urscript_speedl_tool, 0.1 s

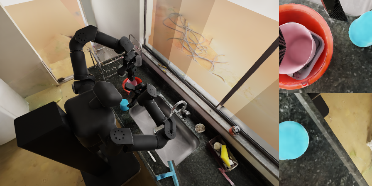R -102 967 612, -57 82 7, 11 -1 99, 95. L -66 893 784, 2 100 0, -81 1 59, 0. Camera 1181, 0 81 59, 100 0 0

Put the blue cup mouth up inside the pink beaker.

speedl(in_tool([-0.008, 0.007, 0.044, 0.00, 0.00, 0.00]), a=5) # right
rq_move(1) # right
speedl(in_tool([0.000, 0.000, 0.000, 0.00, 0.00, 0.00]), a=5) # left
rq_move(255) # left
